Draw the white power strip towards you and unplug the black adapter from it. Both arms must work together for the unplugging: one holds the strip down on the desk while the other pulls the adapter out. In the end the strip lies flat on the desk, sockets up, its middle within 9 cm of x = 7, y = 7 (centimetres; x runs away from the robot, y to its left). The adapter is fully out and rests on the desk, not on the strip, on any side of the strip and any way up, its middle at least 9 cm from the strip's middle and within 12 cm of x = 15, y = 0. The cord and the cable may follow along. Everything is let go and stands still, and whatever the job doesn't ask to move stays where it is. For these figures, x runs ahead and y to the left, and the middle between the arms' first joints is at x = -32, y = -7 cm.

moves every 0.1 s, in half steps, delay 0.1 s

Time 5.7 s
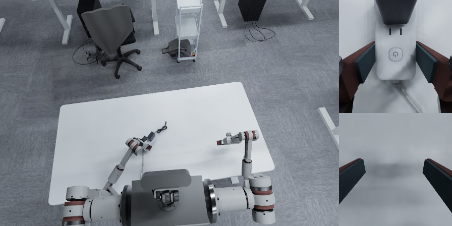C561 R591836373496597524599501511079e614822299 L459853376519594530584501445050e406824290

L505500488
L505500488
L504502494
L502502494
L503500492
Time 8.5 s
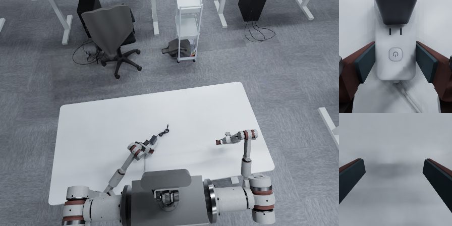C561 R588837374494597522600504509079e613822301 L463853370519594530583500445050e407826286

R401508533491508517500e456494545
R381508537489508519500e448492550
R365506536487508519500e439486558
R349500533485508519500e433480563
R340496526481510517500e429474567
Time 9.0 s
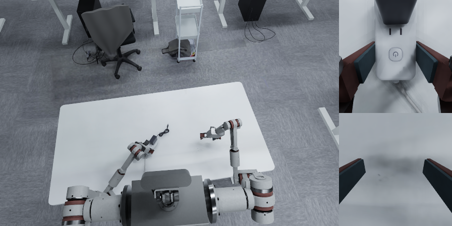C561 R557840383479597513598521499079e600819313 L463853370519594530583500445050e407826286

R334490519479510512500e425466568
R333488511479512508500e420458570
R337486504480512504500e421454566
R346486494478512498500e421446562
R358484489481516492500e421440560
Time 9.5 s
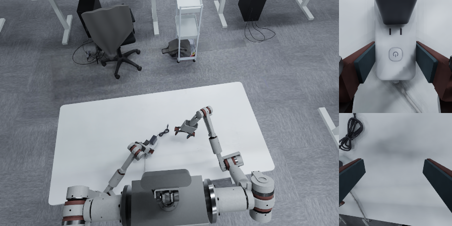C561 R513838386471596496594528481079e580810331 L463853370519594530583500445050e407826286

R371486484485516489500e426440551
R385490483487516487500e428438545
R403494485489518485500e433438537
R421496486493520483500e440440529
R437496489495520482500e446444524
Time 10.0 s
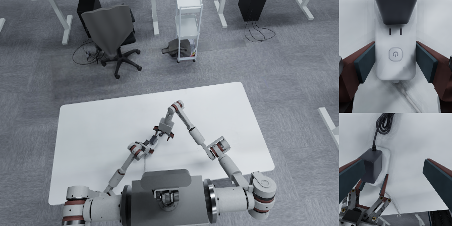C561 R482836382480597487591513460079e561794343 L463853370519594530583500445050e407826286

R450498492497518484500e450448518
R464500497499518486500e461458513
R474500498501516488500e469464510
R482498501503510490500e477474506
R490498501502504494500e486484503
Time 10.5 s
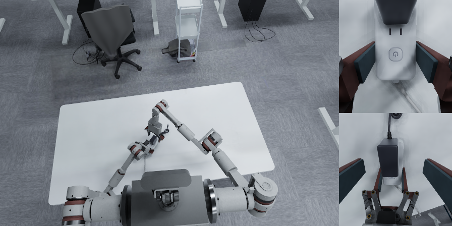C561 R471836381491599488584501445079e550783347 L463853370519594530584500445050e407826286

R496500500e496494502
hold
hold
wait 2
R498510500500498500500
R494522498500496500500
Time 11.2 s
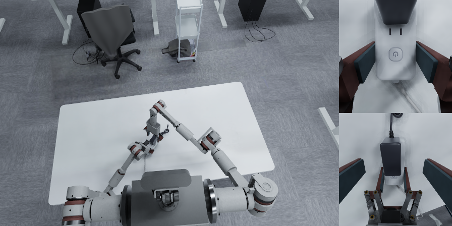C561 R470836381493599489583500444079e548781348 L463853370519594530584500445050e407826286

R496520498
R496520498498494500463
R494524498498492500463
R496518498500496500473
R500512498500498500493
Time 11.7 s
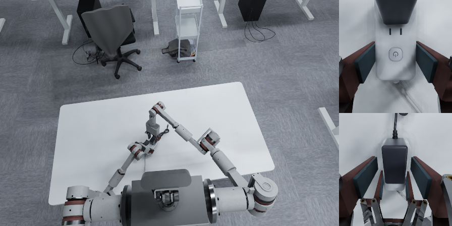C561 R469841381493599488585500448044e548781347 L463853370519594530584500445050e407826286

R500512500
R500508500500500500460
R500502500500500500460e497506492
R500500500500500500472
R498500498500500500472
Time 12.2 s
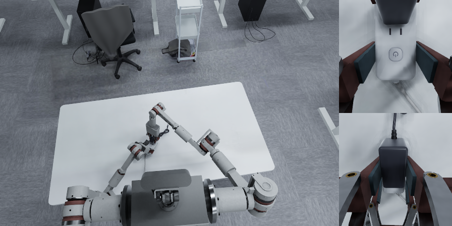C561 R469843380493599488586499448029e547782346 L463853370519594530584500445050e407826286

R500500498500500500472
R500496498
R500492502
R500486500
R500482500
R500478500
R500474500
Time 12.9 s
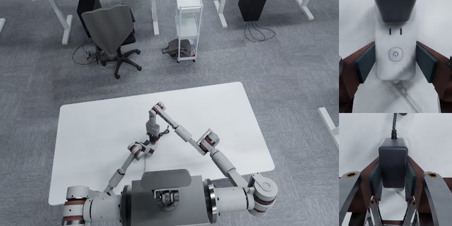C561 R469841380494599488586499448029e547782346 L463853370519594530583500445050e407826286

R498472500
R498470502
R500470502
R500478500
R500490500
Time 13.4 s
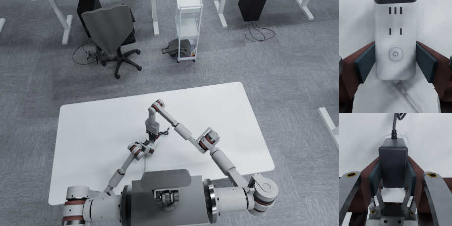C561 R469834380494599488586499448029e546779347 L463853370519594530583500445050e407826286

hold
hold
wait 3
R528512506e526520502
R593540515498500502490e584560504
R647562515e629588498
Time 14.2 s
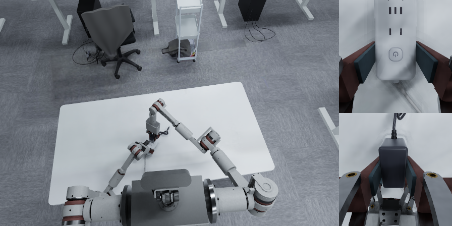C561 R473834381492599488586500449029e549781348 L463853370519594530583500445050e407826286

R628558504e609574488
R560530503e551532494
R512508499
hold
hold
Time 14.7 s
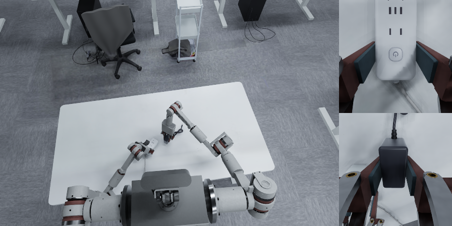C561 R493843382493599487585499448029e567793347 L463853370519594530583500445050e407826286

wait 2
R500512500
R500524500
R500524500
R500514500
R502508498
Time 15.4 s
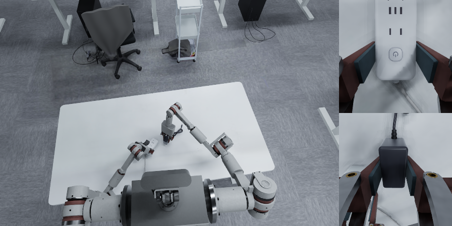C561 R493846382492599487586500449029e568794346 L463853370519594530583500445050e407826286

R502506498
R500504500
R500502500500500500516 L500500500500500500516
R500500500500500500516 L500500500500500500516
R500500500500500500514 L500500500500500500514
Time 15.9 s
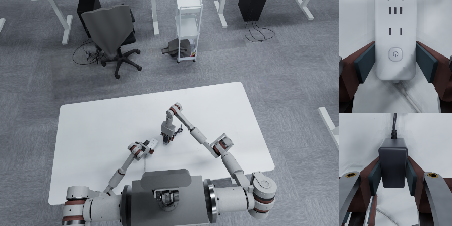C561 R493847382492599487586500449035e568795346 L463853370519594529583500445055e407826286

hold
hold
hold
hold
R500488500500500500535 L500488500498500502514
R500476500500500500535 L500476500496500504514
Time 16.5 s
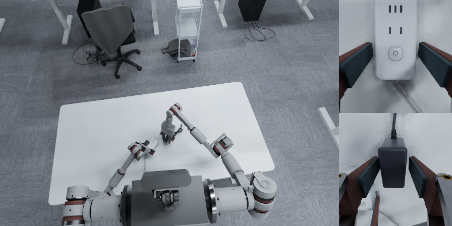C561 R493847382492599487586500449049e568794346 L462853369518594528583500445066e407825286

R500472500500500500523 L502472500494500504510
R498472502500500500506e488496499 L502470504
R498472502e488496499 L502470504496500502500
R496472498 L500470502494500504500e507486541
R500472500 L502470504496500504500e503486540
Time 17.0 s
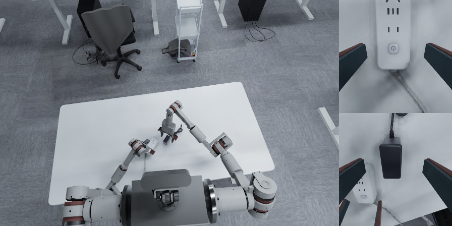C561 R494841382493599487586499449078e566793347 L462847368516596522583499445077e411823293

R500472502 L500470504498500504500
R498480502 L500478502
R498492500 L502490504
Le495496510
hold
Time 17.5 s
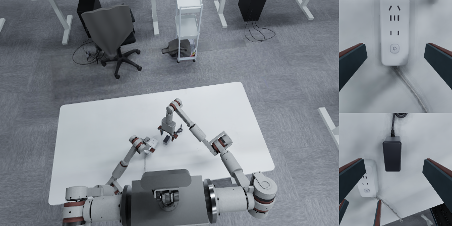C561 R494836382493599487586499449078e565791348 L462842368514597520583500445077e413821299

hold
hold
hold
hold
hold
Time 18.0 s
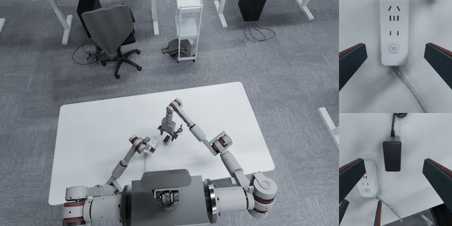C561 R494836382493599487586499449078e565791348 L462842368514597520583500445077e412821300

hold
hold
hold
hold
hold
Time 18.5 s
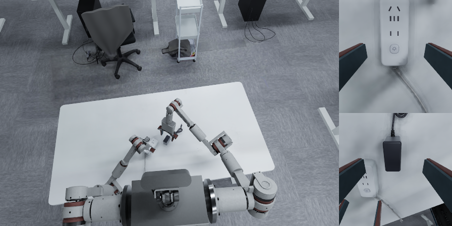C561 R494836382493599487586499449078e565791348 L462842368514597520583500445077e412821300

hold
hold
hold
hold
hold
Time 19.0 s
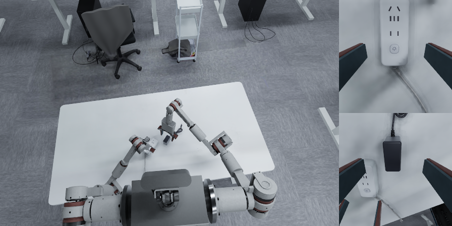C561 R494836382493599487586499449078e565791348 L462842368514597520583500445077e412821300

done
